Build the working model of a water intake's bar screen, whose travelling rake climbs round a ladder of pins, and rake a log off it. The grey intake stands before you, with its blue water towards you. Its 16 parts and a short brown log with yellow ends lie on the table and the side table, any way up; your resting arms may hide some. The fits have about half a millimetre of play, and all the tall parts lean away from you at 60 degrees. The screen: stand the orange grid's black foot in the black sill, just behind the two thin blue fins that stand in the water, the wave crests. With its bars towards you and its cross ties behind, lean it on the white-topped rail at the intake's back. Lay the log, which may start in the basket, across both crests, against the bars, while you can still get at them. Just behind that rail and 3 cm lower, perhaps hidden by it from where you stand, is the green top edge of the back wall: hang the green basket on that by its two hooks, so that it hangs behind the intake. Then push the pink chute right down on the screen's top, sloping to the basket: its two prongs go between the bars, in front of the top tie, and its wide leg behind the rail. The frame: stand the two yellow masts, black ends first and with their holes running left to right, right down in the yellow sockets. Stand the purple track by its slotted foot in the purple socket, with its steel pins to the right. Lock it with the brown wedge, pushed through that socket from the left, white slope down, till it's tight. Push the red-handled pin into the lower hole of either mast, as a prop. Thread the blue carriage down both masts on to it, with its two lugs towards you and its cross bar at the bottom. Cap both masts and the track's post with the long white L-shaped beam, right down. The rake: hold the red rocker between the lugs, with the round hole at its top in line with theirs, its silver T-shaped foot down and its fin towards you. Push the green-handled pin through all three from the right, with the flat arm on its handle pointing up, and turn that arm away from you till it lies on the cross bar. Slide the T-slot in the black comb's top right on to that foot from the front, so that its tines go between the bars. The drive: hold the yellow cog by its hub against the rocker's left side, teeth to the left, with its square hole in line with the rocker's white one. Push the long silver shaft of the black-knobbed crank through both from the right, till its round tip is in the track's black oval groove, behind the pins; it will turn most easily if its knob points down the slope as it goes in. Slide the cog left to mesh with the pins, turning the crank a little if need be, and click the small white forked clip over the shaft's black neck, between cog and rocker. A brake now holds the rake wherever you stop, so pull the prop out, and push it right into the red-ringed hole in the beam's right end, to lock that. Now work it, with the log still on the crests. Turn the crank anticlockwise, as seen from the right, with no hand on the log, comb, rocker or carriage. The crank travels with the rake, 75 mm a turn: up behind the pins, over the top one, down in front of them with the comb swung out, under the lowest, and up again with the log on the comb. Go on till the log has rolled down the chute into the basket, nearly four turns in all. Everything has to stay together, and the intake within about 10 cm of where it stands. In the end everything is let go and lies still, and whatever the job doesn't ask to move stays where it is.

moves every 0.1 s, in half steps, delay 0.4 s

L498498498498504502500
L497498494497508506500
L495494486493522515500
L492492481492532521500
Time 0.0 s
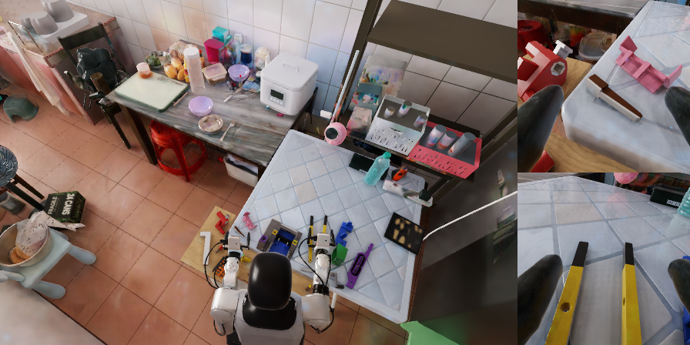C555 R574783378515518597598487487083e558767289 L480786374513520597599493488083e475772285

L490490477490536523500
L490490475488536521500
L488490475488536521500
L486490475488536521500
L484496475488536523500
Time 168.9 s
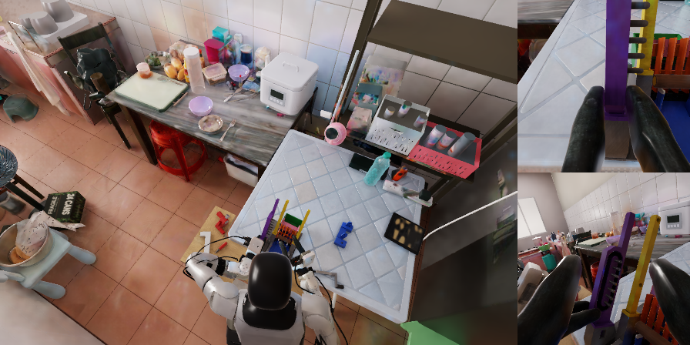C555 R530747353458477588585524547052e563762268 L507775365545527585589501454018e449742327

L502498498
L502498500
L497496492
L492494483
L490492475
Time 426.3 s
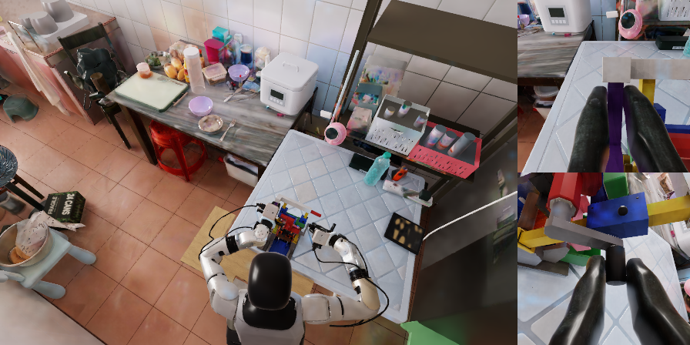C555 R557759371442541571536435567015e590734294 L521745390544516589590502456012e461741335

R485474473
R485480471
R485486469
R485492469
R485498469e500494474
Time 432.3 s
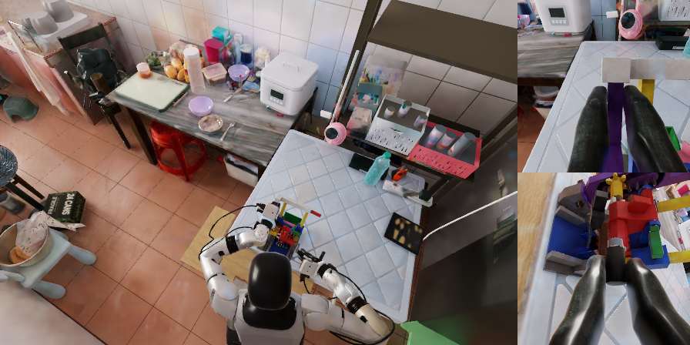C555 R544764344442540571536434566015e590729273 L521745390543516589590502456012e461741335

R498508496
R500504498
hold
hold
R498518496
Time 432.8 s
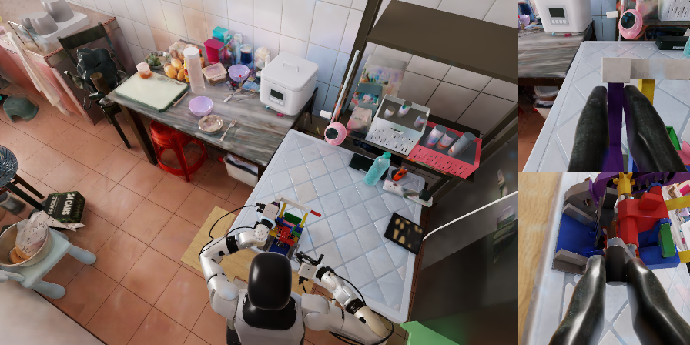C555 R543767343441540571536434566015e589731272 L521745390543516589590502456012e461741335

R495534494
R498544496
R498544498
R502542504
R505542508
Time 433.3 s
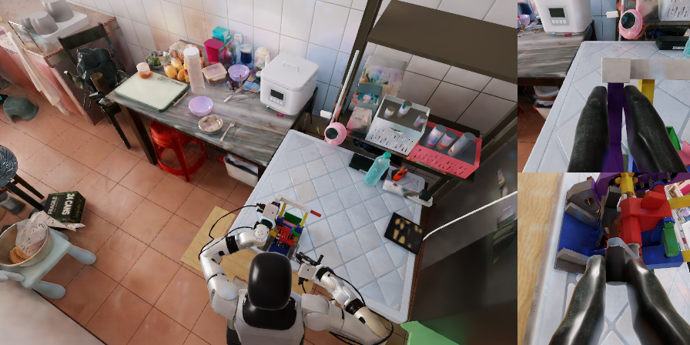C555 R542769342441540571536435567015e589732272 L521745390543516589590502456012e461741335

R507538513
R508536517
R510532521
R510530523
R512524525
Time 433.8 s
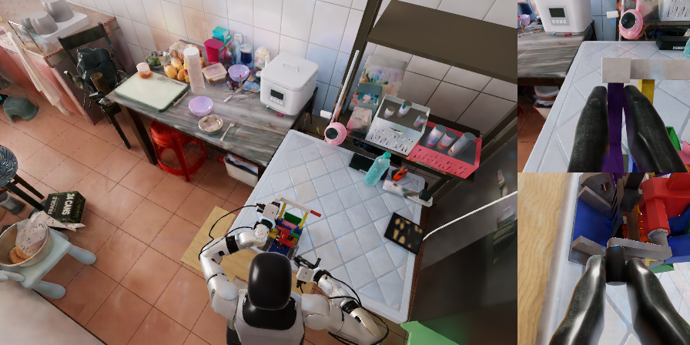C555 R542778343441540570535435567015e587739273 L521745390543516589590502456012e461741335

R513518527
R515510531
R515506533
R515502533
R515498531
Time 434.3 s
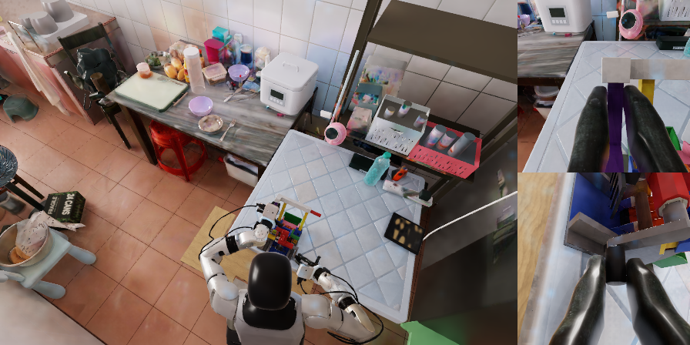C555 R544785347441541570535435567015e585745277 L521745390543516589590502456012e461741335

R515490531
R515486531
R515478531
R515474529
R513466527
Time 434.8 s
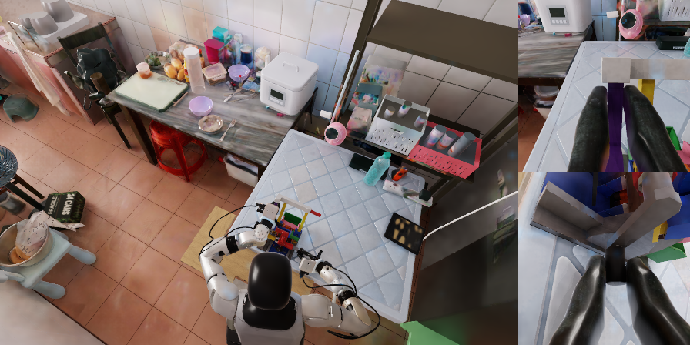C555 R548787354442541570534434567015e585747283 L521745390543516589590502456012e461741335

R513460527
R510456523
R508454519
R505452514
R503452510
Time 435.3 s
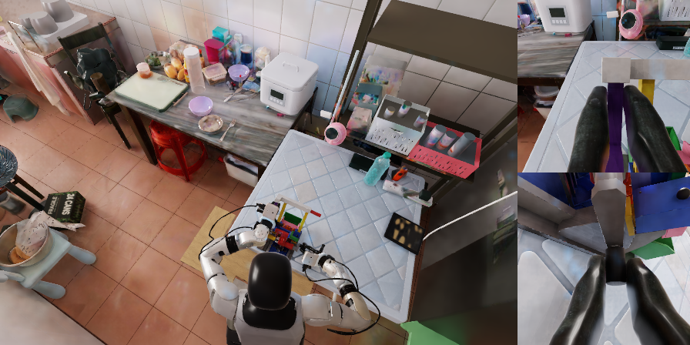C555 R551784359441542570534435568015e585746286 L521745390543516589590502456012e461741335

R500452504
R498454498
R493456491
R491458487
R488464481
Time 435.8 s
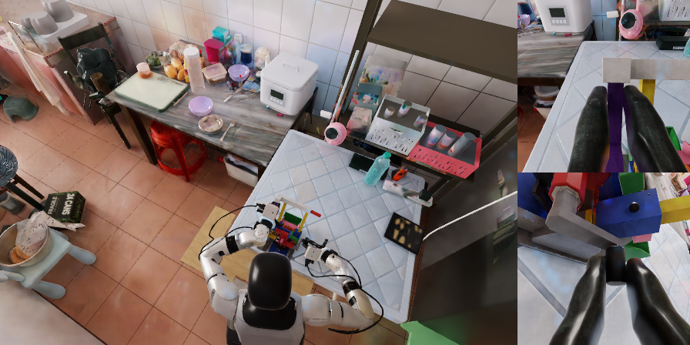C555 R552777362442541570535435567015e587743287 L521745390543516589590502456012e461741335

R488468477
R486474475
R485478473
R485486471
R483490471
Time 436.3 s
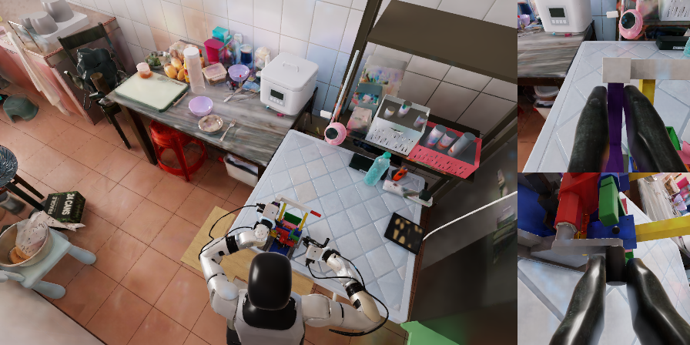C555 R551768360442539572536434566015e589737284 L521745390543516589590502456012e461741335

R485498473
R485502473
R485508473
R486514475
R488520479
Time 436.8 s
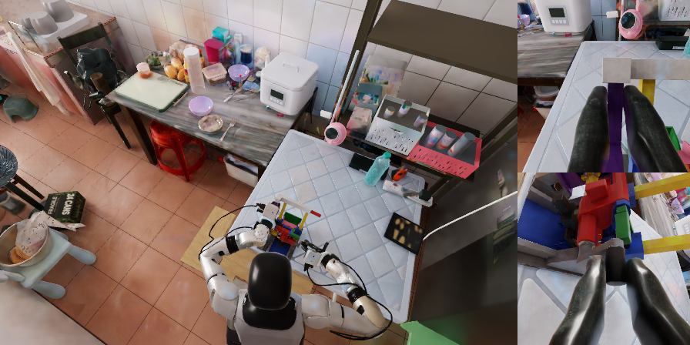C555 R548765354442538572537434565015e590733280 L521745390543516589590502456012e461741335

R490524481
R490532483
R490536483494498499500e491524491
R495540488494498497500
R500534498
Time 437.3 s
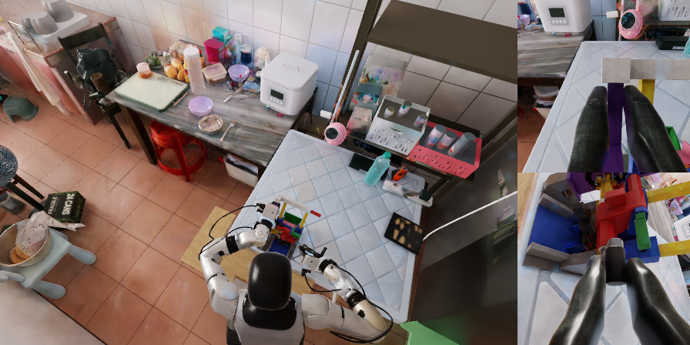C555 R546766350443537573538433564015e590732277 L521745390543516589590502456012e461741335

R505534506
R507534509
R509530515
R512528521
R516524525
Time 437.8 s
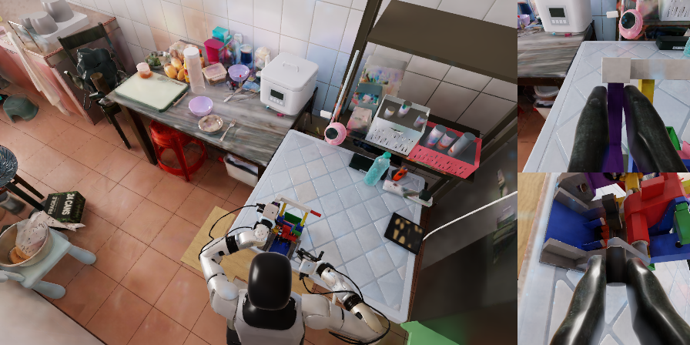C555 R545772348442539571536434566015e588737276 L521745390543516589590502456012e461741335

R517520529
R519514532
R521510534
R521504536
R523500536
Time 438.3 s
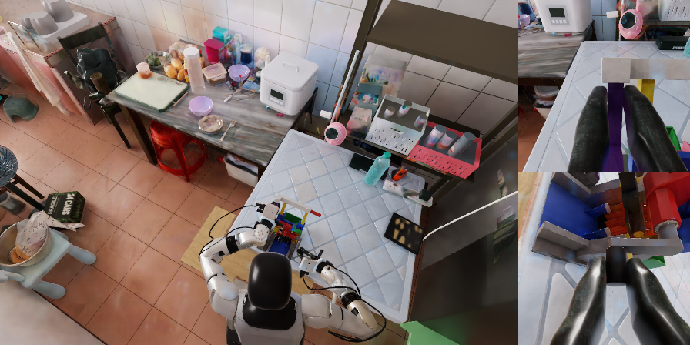C555 R546778352441540571536434567015e587742280 L521745390543516589590502456012e461741335

R524492538
R524488538
R524480538
R523476536
R521468536
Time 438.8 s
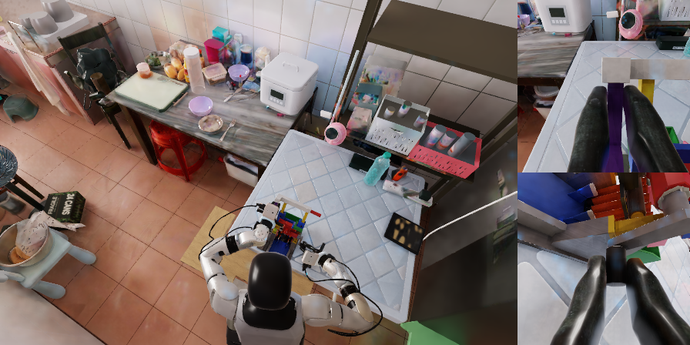C555 R550780359441540570534434567015e586744286 L521745390543516589590502456012e461741335

R523462536
R521454534
R521448530504504504500
R517442527504504504500
R514438523504502504500
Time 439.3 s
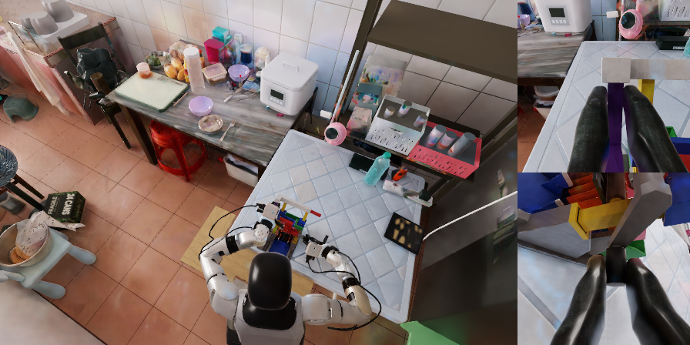C555 R553777366441542569534435568015e586744291 L521745390543516589590502456012e461741335

R510436519504502504500
R507436513
R505438506
R500438502
R497442494
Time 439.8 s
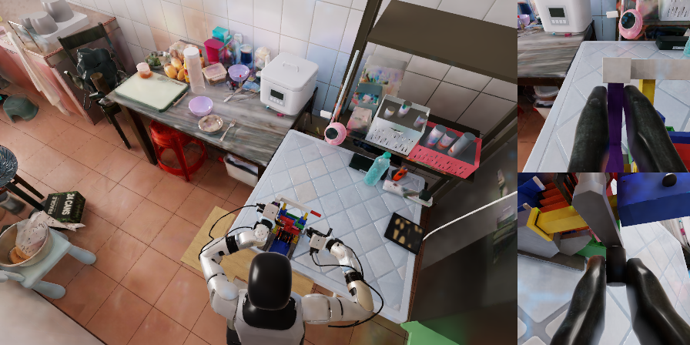C555 R556769370442542569535435568015e588741294 L521745390543516589590502456012e461741335

R495446488
R492452483
R490458481
R488464477
R488470475
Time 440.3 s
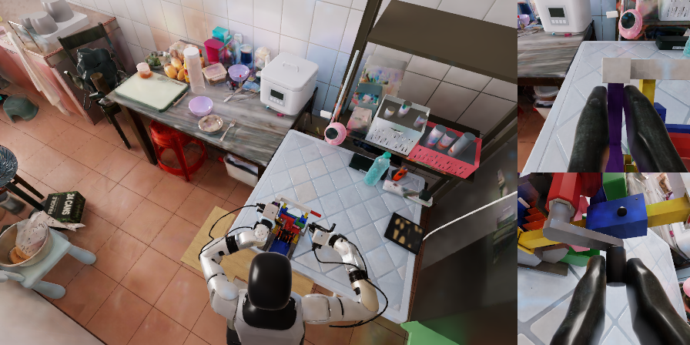C555 R557758371442540571536434566015e590735293 L521745390543516589590502456012e461741335

R488478477
R490486481
R493490485
R493492485
R495494488
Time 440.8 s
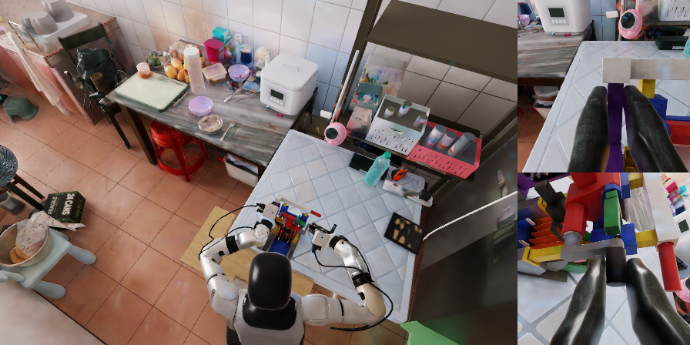C555 R555751367442539572536433565015e591729289 L521745390544516589590502456012e461741335

R497494492
R500496496
hold
hold
hold
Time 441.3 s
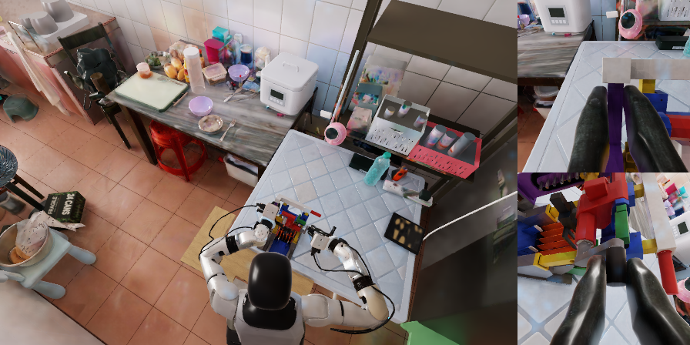C555 R553749364442539572537434565015e592727286 L521745390543516589590502456012e461741335

hold
hold
hold
hold
hold
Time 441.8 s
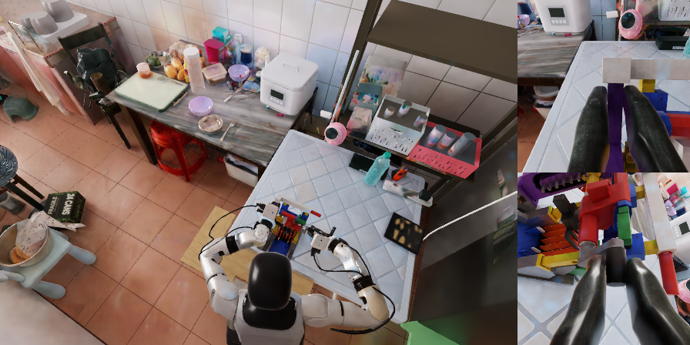C555 R553749363442539571537434566015e592727286 L521745390543516589590502456012e461741335

hold
R502504502500502500490 L500500500500500500514
R504506502500504502490 L500500500500500500514
R504506502500502502518 L495486492504500496509
R504504502500502502518 L493468485507500493500
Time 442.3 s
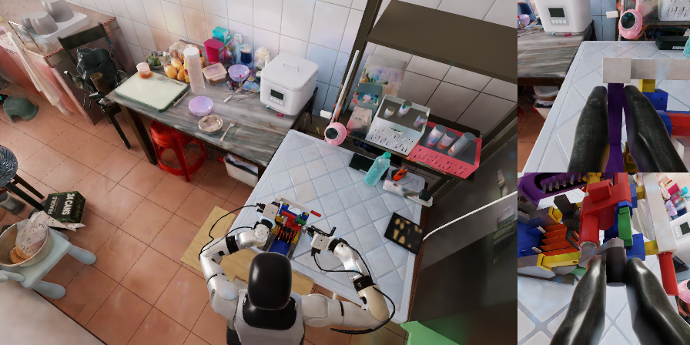C555 R553749363442539571536434566015e592726286 L521745390543516589590502456012e460741335

R509498493500502500513 L489470473505500493500
R514490483 L491474469503502494500
R518478476 L489474465504502496500
R516466476508496503500 L486474461504502496500
R518464474508496503500 L474474482512498497500
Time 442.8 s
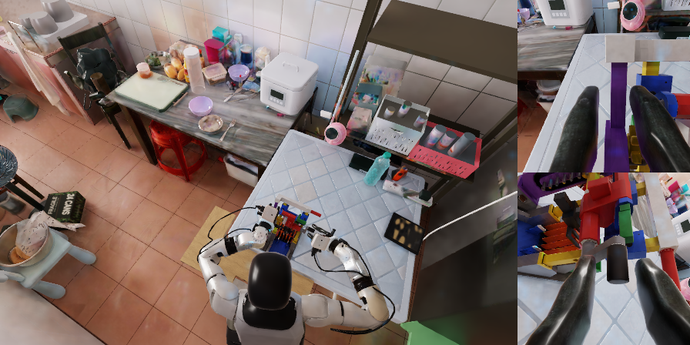C555 R554750363442540571537435567030e592726285 L519748388542520588590504456024e459741334

R520464474510498503500 L464472503518494496500
R537476505500508502500 L448468525528490497500
R552488535492514503500 L441464532532488499500
R550498541488514503500 L452466527528490499500
R556516537480518506500 L456466526526492498500
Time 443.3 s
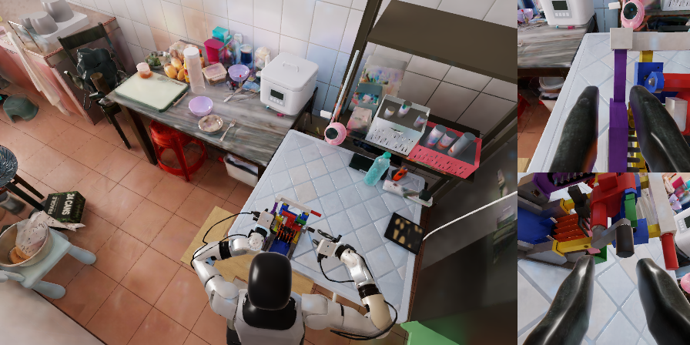C555 R559749356442542570537437568031e591724280 L514746382541519589590505457024e454741331

R556518535481516508500 L458468524524494498500
R555518533480516506500 L458470524524492498500
R549522526482514506500 L468470519522494498500e491508487
R534520515486510503500 L479474512516496499500
R523506514488510503500 L489474507512498497500
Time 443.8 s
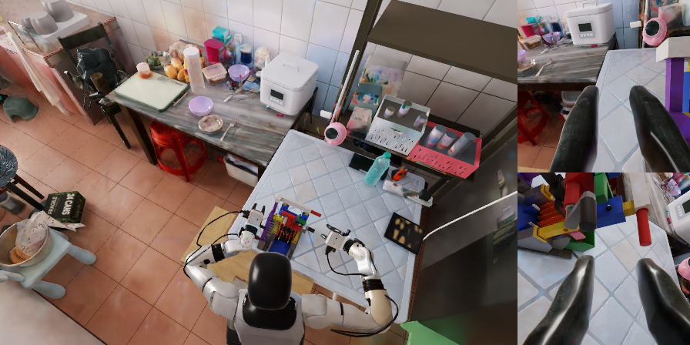C555 R568746362447545572542441569031e592722283 L502744387533505594593513466024e448741327

R517498514488510503500 L498476502510500497500
R514492517488510503500 L500482502508500497500
R514494517490510503500 L502482502506502497500
R513496515492510503500 L502484500506502497500
R513494513492510503500 L502486500
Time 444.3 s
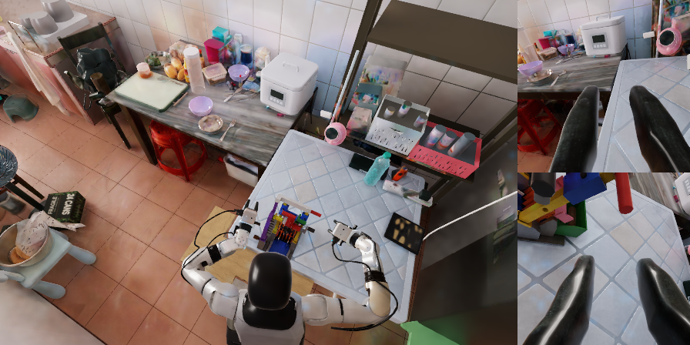C555 R575748367451552570549450571031e592722289 L497742390529498596594516471024e446742324

R511494513492508503500 L500488500
R509494513494508501500 L500492500
R509498509496506500500 L500496500
R506504503
R504500504
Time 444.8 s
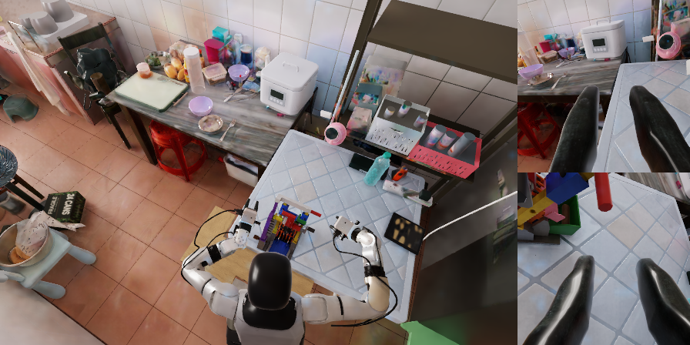C555 R577746370454556569554456571031e592722293 L497741391530495595594516471024e446742324

R502498504
R502498504
R502498504
R502498504
R502498504
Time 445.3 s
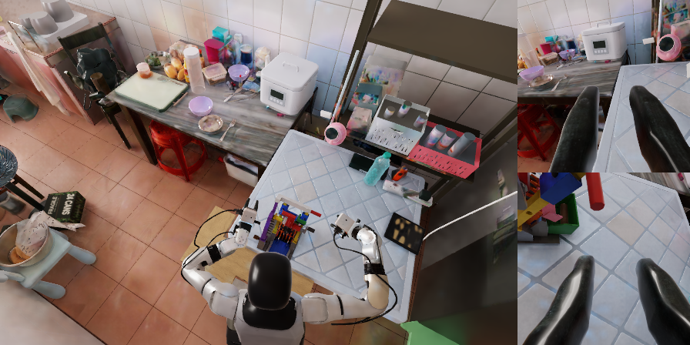C555 R578746371455558569556459571031e591721295 L497740391530494595595516472024e446742325

hold
hold
hold
hold
hold
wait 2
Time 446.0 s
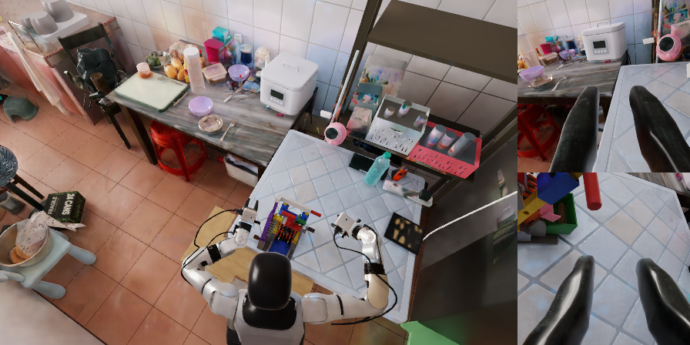C555 R578745371456557569557458571031e591721295 L497740391530494595595516472024e446742325

hold
hold
hold
hold
hold
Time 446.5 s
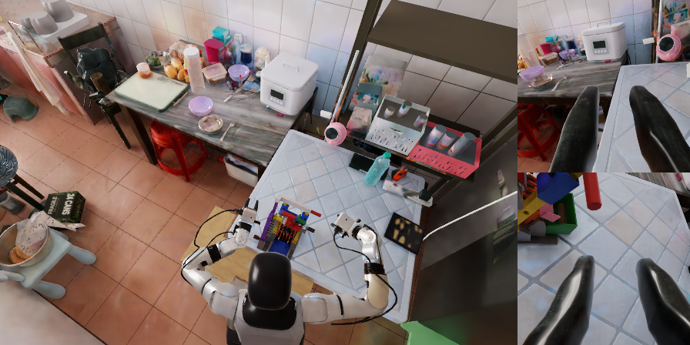C555 R578745371456557569556458571031e591721295 L497740391530494595595516472024e446742325

hold
hold
hold
hold
hold
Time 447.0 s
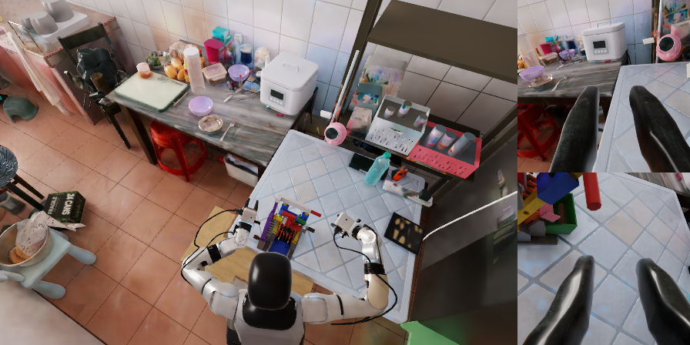C555 R578745372456557569556458571031e591721295 L497740391530494595595516472024e446742325

done
